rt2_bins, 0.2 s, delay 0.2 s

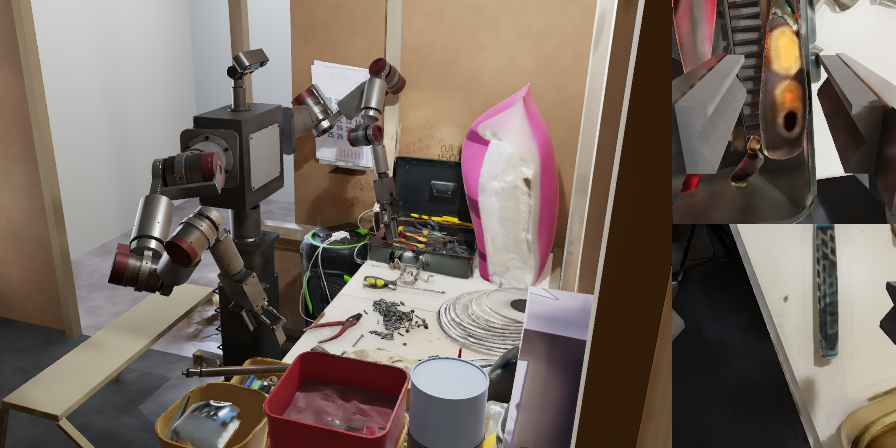R 312 -589 143, 14 39 -91, 94 -34 0, 81. L 390 207 107, 24 -14 -96, -11 -99 11, 34. Camera 902 -1736 881, -32 88 -34, 94 35 0

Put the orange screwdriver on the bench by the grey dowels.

0 128 128 128 128 128 128 0 127 128 128 129 129 127 146
